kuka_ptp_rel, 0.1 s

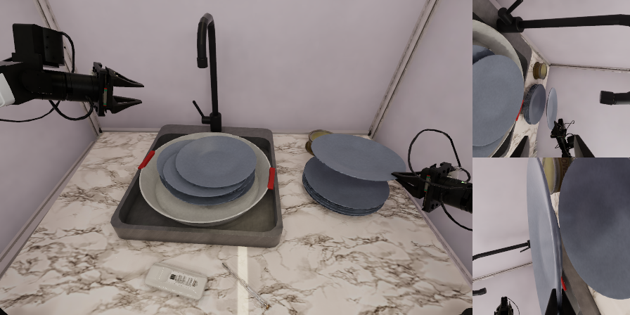R joints -22 71 30 9 -48 69, 339 -404 161, 81 47 -35, -34 -12 -93, 3. L joints -6 97 88 -21 45 -68, 455 238 314, 55 -76 -34, 18 -29 94, 38. Camera -79 1 563, 77 -1 -64, 0 -100 2

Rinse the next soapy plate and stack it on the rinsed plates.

R: PTP_REL {A1 0.11, A2 3.84, A3 -1.74, A4 5.63, A5 0.10, A6 0.22}
R: GRIP(0.0)
L: GRIP(38.1)
